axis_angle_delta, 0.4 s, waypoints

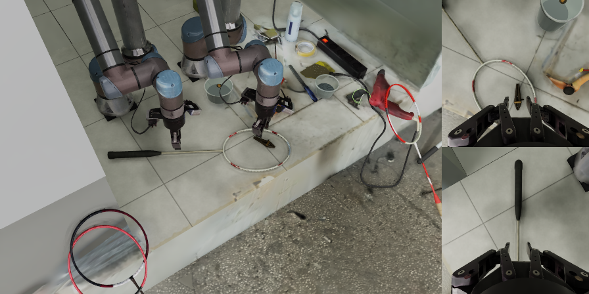R 367 -103 80, 1 0 -100, -87 50 0, 44. L 492 187 79, 0 1 -100, -41 91 0, 45. Camera 1152 -429 1223, -48 32 -82, 55 84 0

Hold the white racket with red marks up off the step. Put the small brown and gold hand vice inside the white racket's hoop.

right position: 0.1 0.2 -4.1; rotation: 0.42 0.90 -0.09 0.5; gripper: 3.5
left position: 0.2 0.2 -4.0; rotation: -0.07 0.18 -0.98 0.1
